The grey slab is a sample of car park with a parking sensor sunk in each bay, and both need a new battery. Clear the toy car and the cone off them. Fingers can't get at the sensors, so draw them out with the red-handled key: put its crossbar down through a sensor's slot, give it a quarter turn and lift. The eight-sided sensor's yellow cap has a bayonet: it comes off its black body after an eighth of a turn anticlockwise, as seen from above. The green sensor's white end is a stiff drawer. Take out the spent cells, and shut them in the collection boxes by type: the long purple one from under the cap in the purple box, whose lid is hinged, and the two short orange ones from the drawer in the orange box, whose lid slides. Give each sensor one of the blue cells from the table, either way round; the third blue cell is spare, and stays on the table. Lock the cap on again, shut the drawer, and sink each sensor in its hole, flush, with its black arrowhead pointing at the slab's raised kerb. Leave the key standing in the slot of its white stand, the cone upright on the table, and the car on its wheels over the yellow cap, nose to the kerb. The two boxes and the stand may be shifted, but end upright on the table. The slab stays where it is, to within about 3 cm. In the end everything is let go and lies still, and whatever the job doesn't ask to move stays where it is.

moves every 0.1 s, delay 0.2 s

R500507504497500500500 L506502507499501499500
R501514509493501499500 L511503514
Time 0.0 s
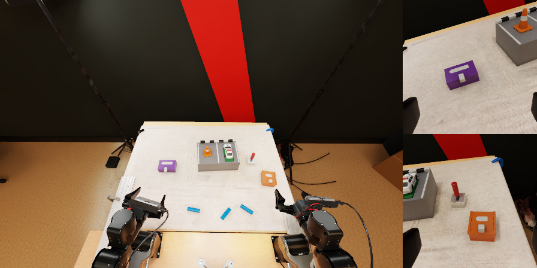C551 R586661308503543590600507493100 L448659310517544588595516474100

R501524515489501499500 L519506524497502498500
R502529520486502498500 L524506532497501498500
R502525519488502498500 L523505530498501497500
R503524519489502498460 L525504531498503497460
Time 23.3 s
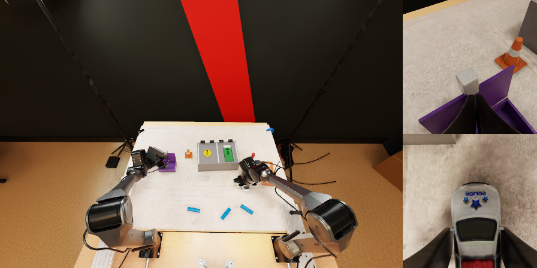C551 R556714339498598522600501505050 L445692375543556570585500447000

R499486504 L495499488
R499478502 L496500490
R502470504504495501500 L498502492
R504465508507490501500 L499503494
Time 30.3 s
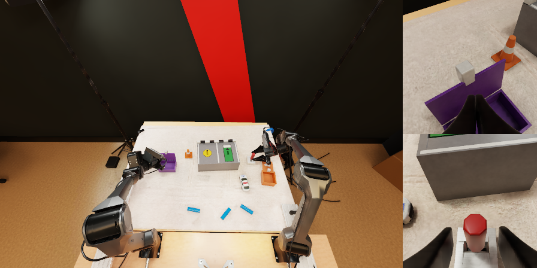C551 R572701374419559507509501600040 L443690370544557570585500447000

R500500500500501500475
R500500500500500500484
R500500500500500500484
R500500500500500500484
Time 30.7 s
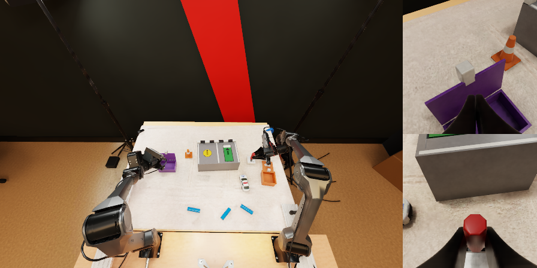C551 R572701374419559508510501599016 L443690370544557570585500447000

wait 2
R500490499
R500480499
R498466499501499498490
R496454500502499495490
R482447499503499490490
R469445498504499485490
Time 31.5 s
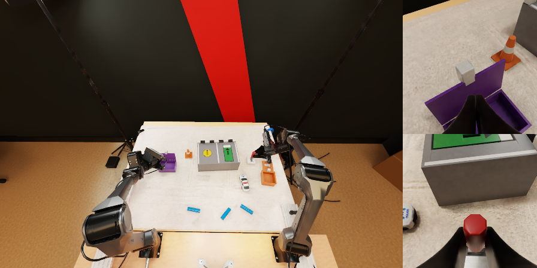C551 R572697374420559508510501600016 L443690370544557570585500447000

R454450498504498483490
R447455499504499482490
R450470500504500484490
R455482502504501487490
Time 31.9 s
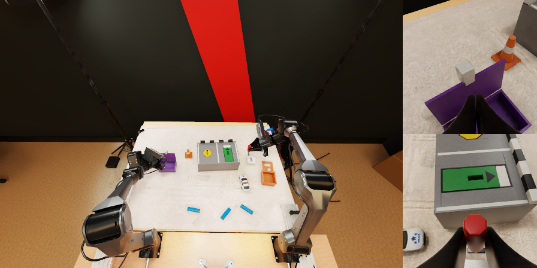C551 R560678374429570508506496600016 L443690370544557570585500447000

R460489503505501489490
R475493505504501492490
R473494506505500497490
R468494506506499502490
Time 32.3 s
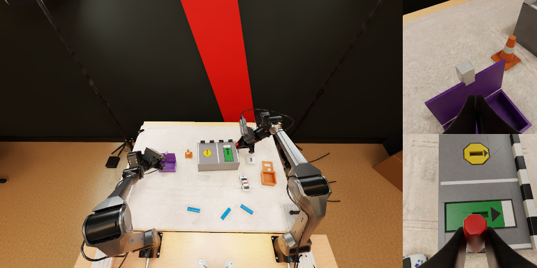C551 R544672373439579508503493600016 L443690370544557570585500447000

R461495506506499505490
R469496504505499504490
R468497502504498507490
R464497502504497510490
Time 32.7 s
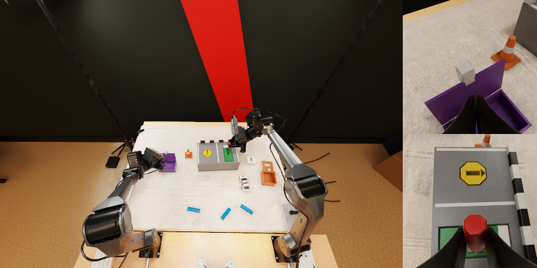C551 R533671375438578511502488599016 L443690370544557570585500447000

R458497502505497513490
R467497502504497510490
R467497502504497510490
R469496502504497510490
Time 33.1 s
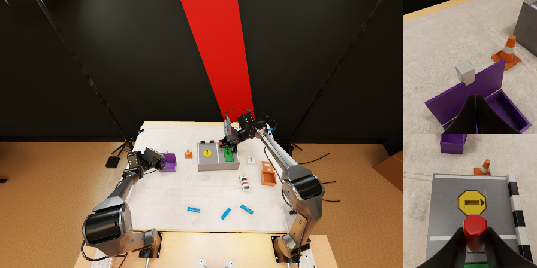C551 R522671375430571512500484599016 L443690370544557570585500447000

R470498503504497510490
R474499502503497508490
R480505503502498506490
R486511503501499504490
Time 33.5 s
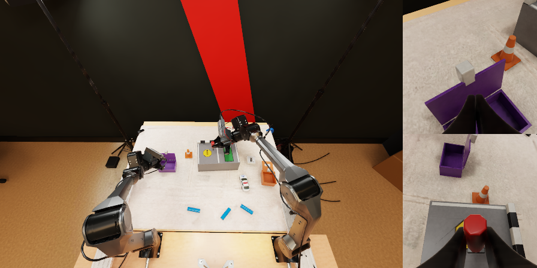C551 R512670375423563512499479598016 L443690370544557570585500447000

R490515504
R493515504500500502490
R496514503
R497513503
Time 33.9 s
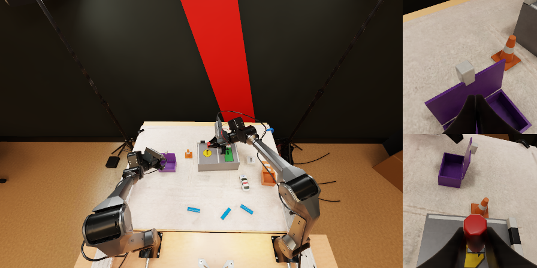C551 R507671375420559512498478597016 L443690370544557570585500447000

R498512503
R499512503
R499511503
R499509503
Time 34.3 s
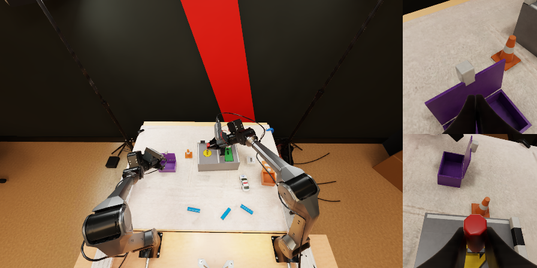C551 R507674375419558512499477597016 L443690370544557570585500447000

R499507503
R499506503
R499505503
R499505502
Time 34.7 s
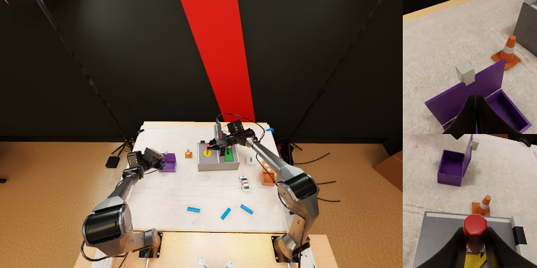C551 R507675375419558512498477597016 L443690370544557570585500447000

R500503502
hold
hold
hold
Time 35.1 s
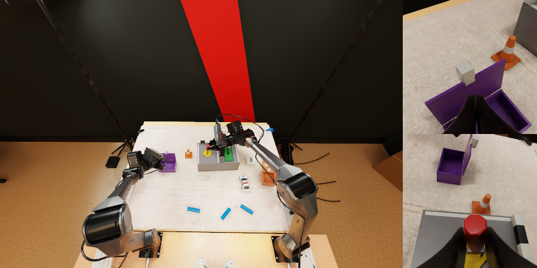C551 R506677376419558512499478597016 L443690370544557570585500447000

hold
R499503500
R499508500501499500490
R499511499
R499513499
R500512498
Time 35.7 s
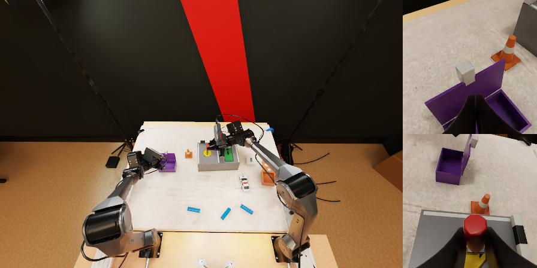C551 R506677376419557512499477597016 L443690370544557570585500447000

R500509497
R500507496499499501490
R500506495498499500490
R500505498493499500490
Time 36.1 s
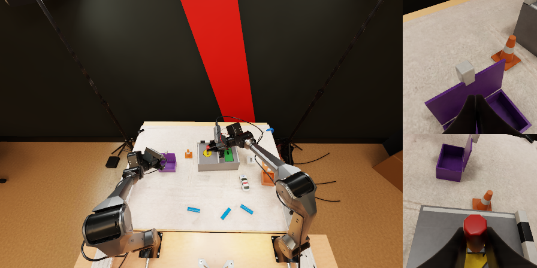C551 R506681376419557512498477597016 L443690370544557570585500447000

R500504502489500499490
R500503503489500499490
R501502504489500499490
R502500506488500499490
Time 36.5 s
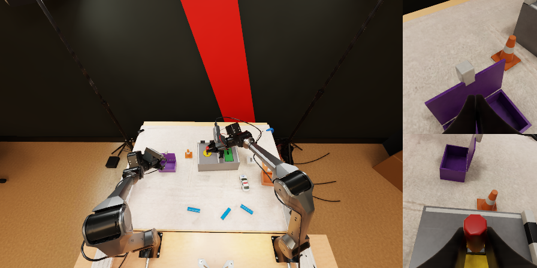C551 R505682376419558508497483599016 L443690370544557570585500447000

R502500505489500499490
R502500504490500499490
R502500502493500500490
R502499501496500500490
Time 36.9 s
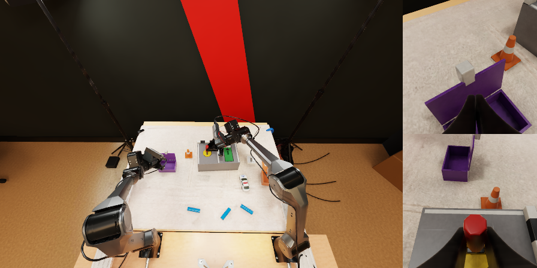C551 R505683378419559501497494600016 L443690370544557570585500447000

R502499500
R502499499
R502499499
R502499499
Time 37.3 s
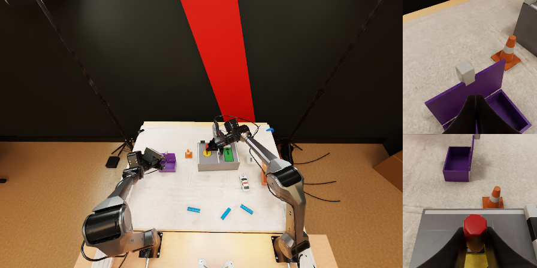C551 R505683378419558499497498600016 L443690370544557570585500447000

R502499500
R502500500
hold
R501499501
hold
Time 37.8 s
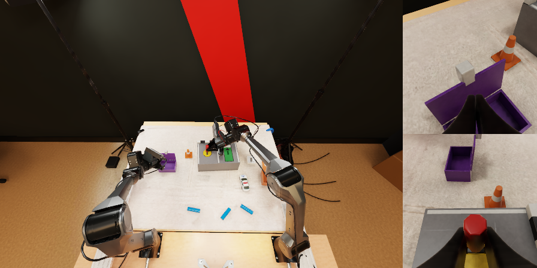C551 R505683378419559498497499600016 L443690370544557570585500447000

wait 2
R500499501500503500490 L507500496500502500540
R500500501500506500490 L514500493501504499540
R500500501500512500490 L525501487502507498540
R500500501501516500490 L537500483503510498540
R499500501501515499490 L533498486504508498528
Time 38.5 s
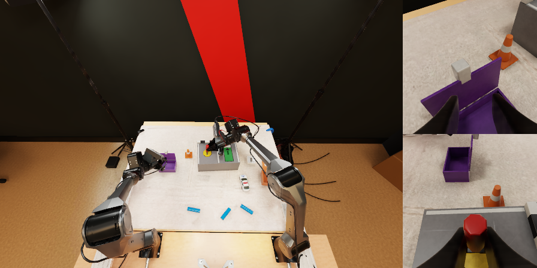C551 R506683378419558500501501600016 L445690369545557569584499446036

R498500501502515499490 L534497486504508498513
R498500501502516499490 L536497485504509497500
R498500500502517499490 L540497483504510497500
R498499501501518500490 L542497481504510496500
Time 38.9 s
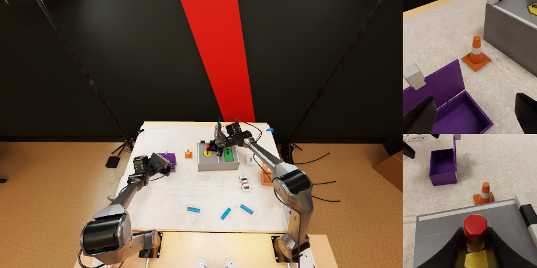C551 R506683378420558513517501598016 L455691363552554566578499438070

R499499500501518500490 L542497481504510496500
R499499500501518500490 L541497482504510496500
R499499500502518500490 L541501482504510496500
R498499500502518500490 L541504481504510496500
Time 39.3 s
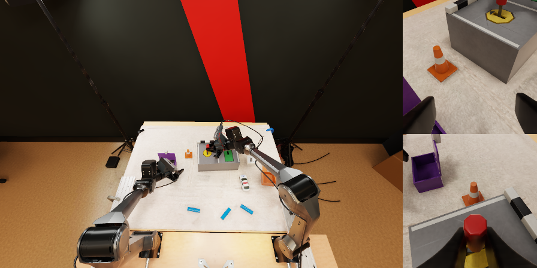C551 R506683378424559528535501594016 L468691356561551561571499429070

R498499500501517500490 L540506482504510496500
R499499500501518500490 L538512483504510496500
R499499499501518500490 L536519484503509497500
R500499499501518500490 L534523485503509497500
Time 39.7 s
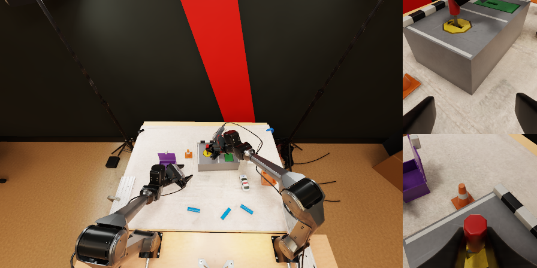C551 R506683379430559541552501586016 L480692348571545554561499421070

R500499499501521500490 L531525486502508497500
R500499499501523500490 L530526487503508496500
R501499499501525500490 L524522489502506497500
R501499499501526500490 L519517491502505497500
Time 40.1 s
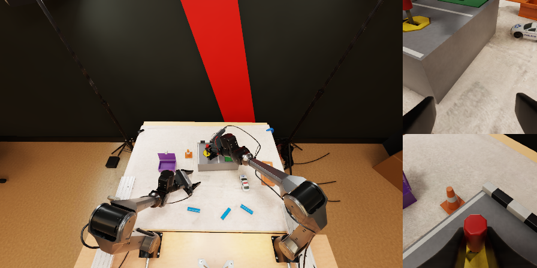C551 R506683379440559554568501573016 L491700342578542547552499414070

R501499499501527500490 L513511495502503498500
R502499498501527501490 L510509496
R502499498501527501490 L507507497500501499500
R502500499501527500490 L505506497
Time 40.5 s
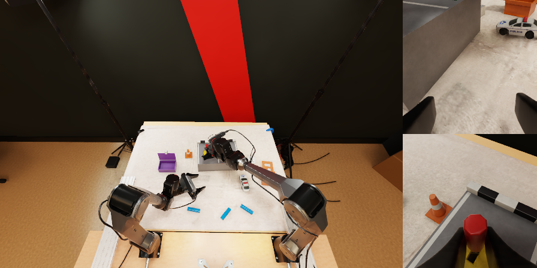C551 R505683379458560568585500552016 L497705340582538543546500411070

R501499500501527500490 L503505498
R501499500501527500490 L502504498
R501497499501525500490 L501503499
R502495499501524500490 L501503499
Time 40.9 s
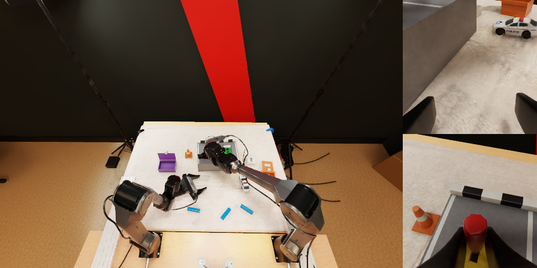C551 R506683379479560577597500526016 L498706339583537542545500411070

R502483498501516499490 L501503499
R502473498501509499490 L501503499
R502465498502504499490 L500503499
R502456500503503500490
